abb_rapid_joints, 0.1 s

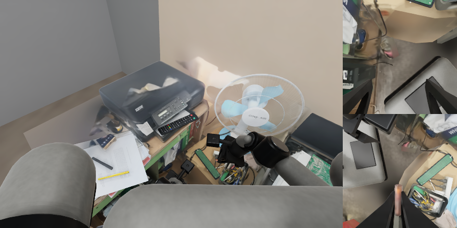R joints 19 51 -15 -144 -38 46 -76, 368 -136 184, 6 34 -94, 98 -20 -2, 7. L joints 23 22 -35 -104 -10 43 -5, 344 5 8, 39 -31 -87, -64 -77 -1, 66. Torso joints 640. Base. Camera 58 59 769, 68 -1 -73, 1 -100 2
T_ROB_R: MoveAbsJ [19.4,50.9,-14.7,-144.1,-38.4,46.5,-76.2], vmax, fine, tool0;
T_ROB_R: g_MoveTo 7.5;
T_ROB_L: MoveAbsJ [22.9,21.7,-34.6,-103.9,-10.2,42.8,-5.0], vmax, fine, tool0;
T_ROB_L: g_MoveTo 65.5;
Set_torso [640.0];
Set_base [0.0,0.0,0.0];

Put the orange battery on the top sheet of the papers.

T_ROB_R: MoveAbsJ [14.9,48.7,-20.9,-142.1,-41.6,47.8,-76.2], vmax, fine, tool0;
T_ROB_R: g_MoveTo 2.1;
T_ROB_L: g_MoveTo 66.2;
